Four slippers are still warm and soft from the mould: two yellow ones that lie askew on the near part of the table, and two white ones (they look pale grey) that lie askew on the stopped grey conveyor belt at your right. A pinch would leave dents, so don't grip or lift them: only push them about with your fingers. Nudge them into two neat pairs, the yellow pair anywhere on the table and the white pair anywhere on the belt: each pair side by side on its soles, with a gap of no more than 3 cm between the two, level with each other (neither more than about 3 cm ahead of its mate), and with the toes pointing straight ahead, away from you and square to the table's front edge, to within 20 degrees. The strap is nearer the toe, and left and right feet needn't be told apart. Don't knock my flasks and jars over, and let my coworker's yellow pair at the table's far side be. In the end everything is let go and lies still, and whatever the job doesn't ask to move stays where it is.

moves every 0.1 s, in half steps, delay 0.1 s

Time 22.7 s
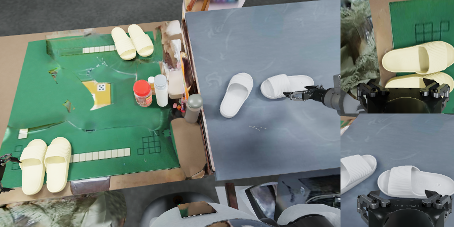C566 R634704372481577561596501529102e659631238 L348723277513599499497501600102e387584237

R528500570487512492500 L496496509
R519504542491506494500 L497498504
R521502542493506497500 Le489514472
R525510553488512498500 Le486518465
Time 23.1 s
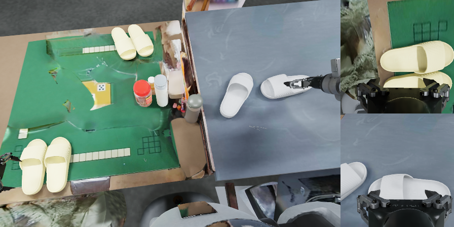C566 R637704383487581557597501522102e658617254 L348723277513599500497501600102e386586233

R527504572487514493500e451414619 L501500506
R521504542493508495500e461432578 L499498506
R533500541491508492500
R529506554486514497500
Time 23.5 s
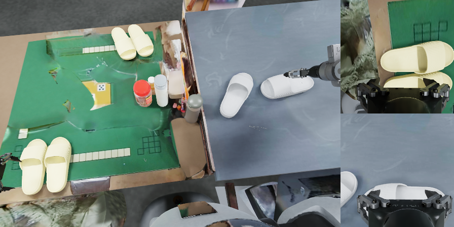C566 R640705393491585552599500516102e652606270 L348723278513599500497500600102e384587229

R524502568487512495500 Le493512482
R520500546493508497500e446478571 Le492514480
R522502535494508497500e448482561 L501498504
R523504531493508497500
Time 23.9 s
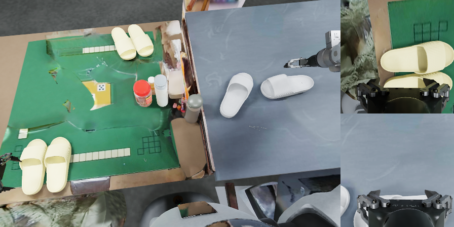C566 R643705404495589545600501507102e640601287 L348723278513599500497500600102e383589227

R518504534493508497500
R515506527492506499500
R510502522494504499500e455502543
R515500517496504497500 Le496510489
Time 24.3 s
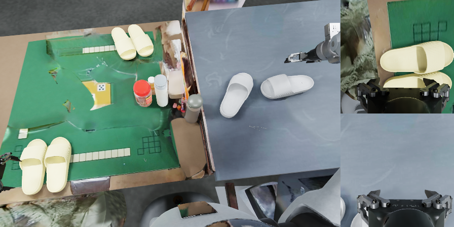C566 R646706410497591541600501503102e632601297 L348723278513599500497500600102e383589226

R514502513 Le494510489
R510504510496504497500
R509504508e460498531
R511502508496502497500
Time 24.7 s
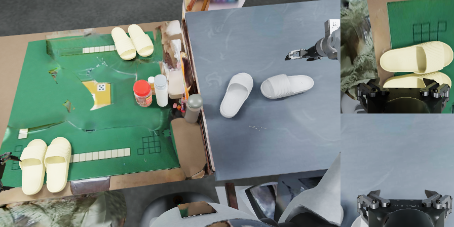C566 R647706413498592540600502500102e625602303 L348723278513599500497500600102e383590225

R513502508
R509502506
R504502501e477500514
Re482498511
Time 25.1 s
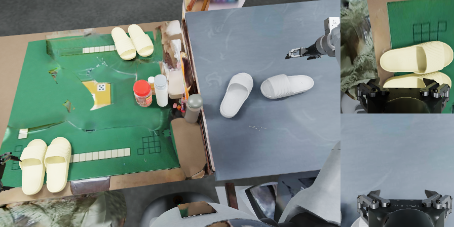C566 R648706414499592539600501499102e620602306 L348723278513599500497500600102e383590225

R505502497
hold
hold
hold
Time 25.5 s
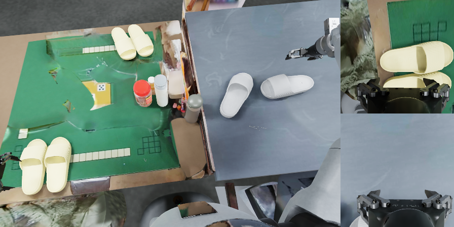C566 R648707414500592538600500499102e618602308 L348723278513599500497500600102e383590225

R500528502
R500558500
R501564494
R501562492
R501566496
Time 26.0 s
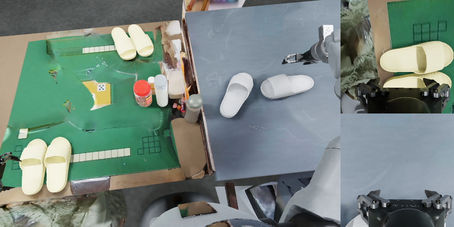C566 R648716414500592538600501500102e618608309 L348723278513599500497500600102e383590225

R500572490e487546514
R501554472e498508502
R505534452
R512518447496516499500
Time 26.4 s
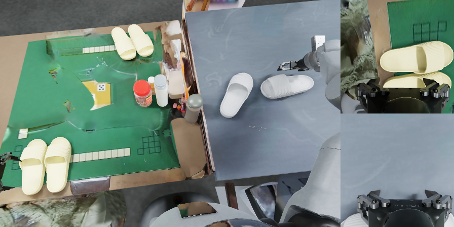C566 R648727411500592539600500500102e617611310 L348723278513599500497500600102e383590225

R517508452496530501500
R514502458500536502500
R514504456500538502500
R508504455498538502500
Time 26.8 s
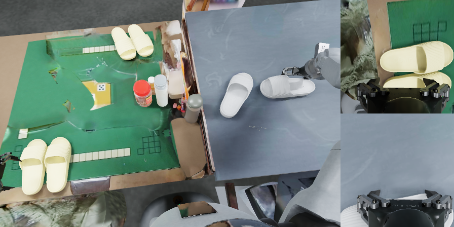C566 R653728403509592538598499478102e622604305 L348723278513599500497500600102e383590225

R506502458498538502500e550490459
R502502458500538502500e558498452
R495502460503538507500
R492504458501538504500
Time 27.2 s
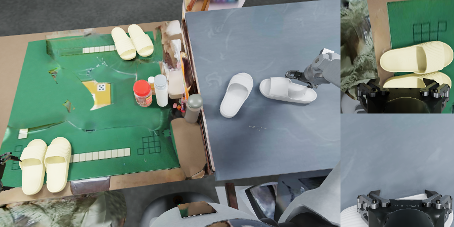C566 R656728394520592533587499451102e630602298 L348723278513599500497500600102e383590225

R494502458500538502500e563534447
R486504457499538504500
R483506460501538504500
R479506459501538504500e542556459
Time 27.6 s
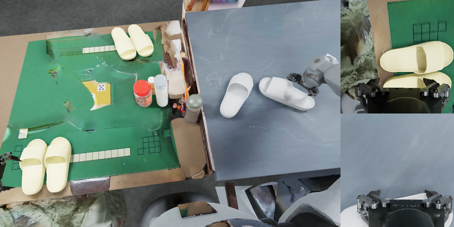C566 R658728387528592527572499431102e639606290 L348723278513599500497500600102e383590225

R479506458499538504500
R477506457499538504500
R475506459499538504500
R475506459499538504500
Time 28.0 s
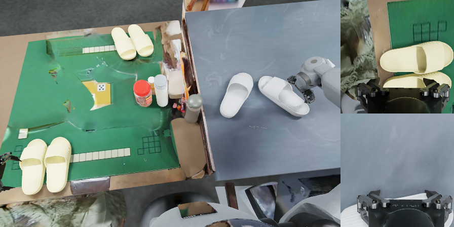C566 R655728378534592518547500411102e645616284 L348723278513599500497500600102e383590225

R472506462500538502500
R470506466500538502500
R468506466500538502500
R465506469500538502500
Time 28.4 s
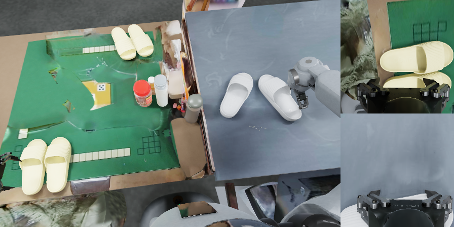C566 R651728370537592508519500402102e646623283 L348723278513599500497500600102e383590225

R462504473500538502500
R460504474500538502500
R460504476500538500500
R486492485500520500500
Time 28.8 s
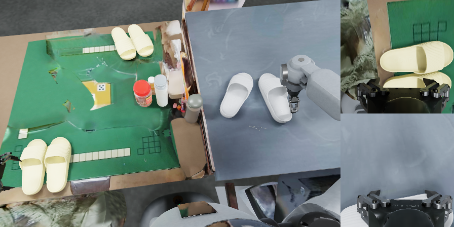C566 R645728364538593497490501400102e645627284 L348723278513599500497500600102e383590225

R516480493
R529444495
R523416498
R512402502
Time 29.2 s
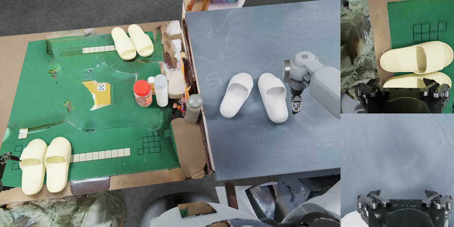C566 R647721362537593494485500401102e646625283 L348723278513599500497500600102e383590225

R510404502
R506442501
R504478499
R501500494
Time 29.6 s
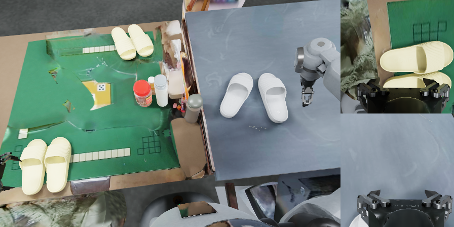C566 R648707363538593497485503401102e648618280 L348723278513599500497500600102e383590225

hold
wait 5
R473498505500490500500
R445496510500478500500
R428494515500470500500
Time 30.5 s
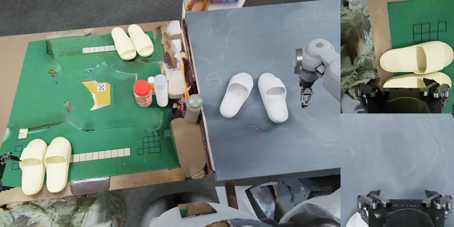C566 R645707362538593498490502401102e648617280 L348723278513599500497500600102e383590225

R426494517500468498500
R436496515500472498500
R434496514500472500500
R432496516500468500500e492510513
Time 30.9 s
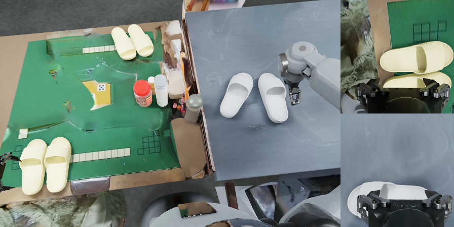C566 R631706365538592505510501401102e646617283 L348723278513599500497500600102e383590225

R443496514502474498500e494512511
R439502509500472500500
R433502512500466500500
R449500511500476500500
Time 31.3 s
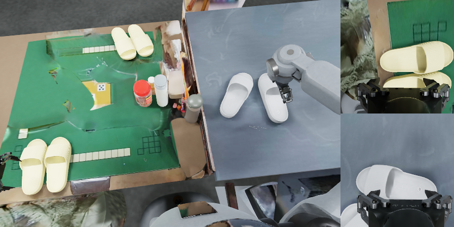C566 R621705367537592512527501404102e645618285 L348723278513599500497500600102e383590225

R450500509500474500500
R441498513500466500500
R428500513500460500500
R430500513502458500500
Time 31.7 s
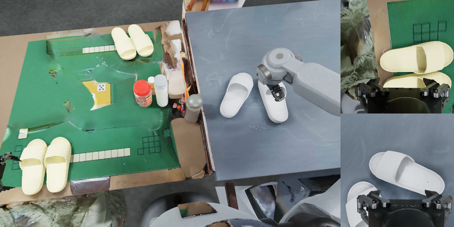C566 R608705370533592520551501414102e643617287 L348723278513599500497500600102e383590225

R437500513500458500500
R439500511500460498500
R443498512502462498500
R443500510500460500500
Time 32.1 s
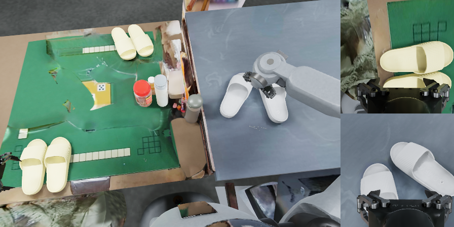C566 R596705372527592528571501429102e642617289 L348723278513599500497500600102e383590225

R450500509500460500500
R451500509500460500500
R456502508500460500500
R457502510500460498500
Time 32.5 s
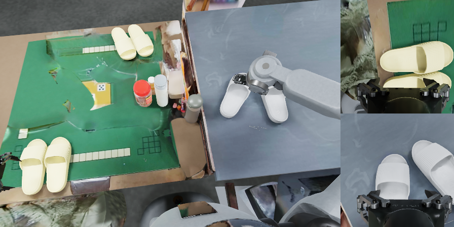C566 R584705374517592535590500457102e641616290 L348723278513599500497500600102e383590225

R460502507500462498500
R460502507500462500500
R464500508500462500500
R466500508500460500500
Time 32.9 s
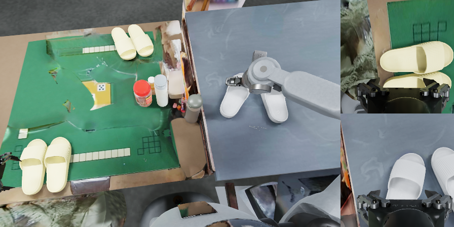C566 R575706375507592539599500484102e641616290 L348723278513599500497500600102e383590225

R470502507500462500500
R474502507500464500500
R474502507500462500500e498480502
R477502506500462500500e495472503
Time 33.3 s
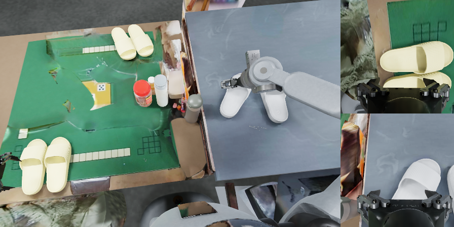C566 R568706376495592539599500514102e641615290 L348723278513599500497500600102e383590225

R480500507500462498500
R480500507500462498500
R484500509501462496500
R488500510501464496500
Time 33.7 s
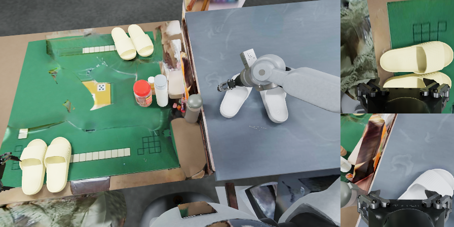C566 R562706376484592536591500542102e638605291 L348723278513599500497500600102e383590225

R488500508501462496500e466446516
R487500506500462498500e469458515
R488500508500462498500
R488500510500462498500
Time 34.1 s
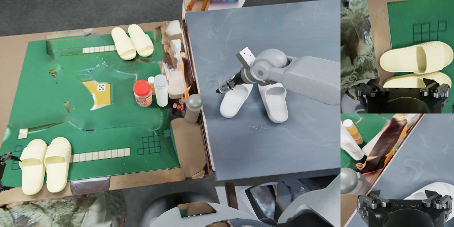C566 R558707376476592531578499563102e632595294 L348723278513599500497500600102e383590225

R486500510500464498500e459466521
R486502508500464500500e451460523
R499500508500478498500
R502500509500482498500
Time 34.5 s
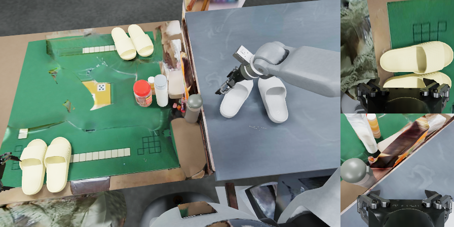C566 R555707376469592522556499583102e625589298 L348723278513599500497500600102e383590225

R491500504500472498500e462478517
R491500506502476498500e460476517
R497500507502474498500
R493500505500468498500
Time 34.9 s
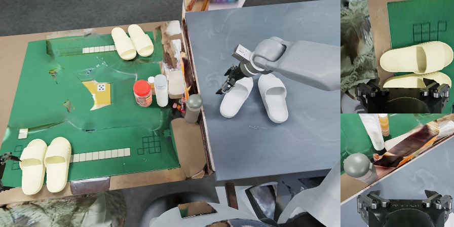C566 R553707376466592518543498590102e619586300 L348723278513599500497500600102e383590225

R495502505500476498500
R497504504500490500500
R502504502
R502504500
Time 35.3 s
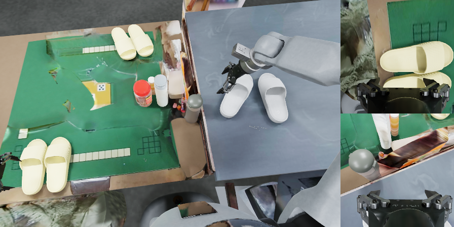C566 R553706376464592513529498596102e616586302 L348723278513599500497500600102e383590225

hold
R500504498
hold
hold
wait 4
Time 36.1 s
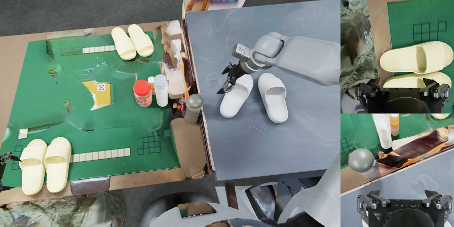C566 R553707376464592513528498596102e616586303 L348723278513599500497500600102e383590225

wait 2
R500530500
R502560500
R502560498
R502558500
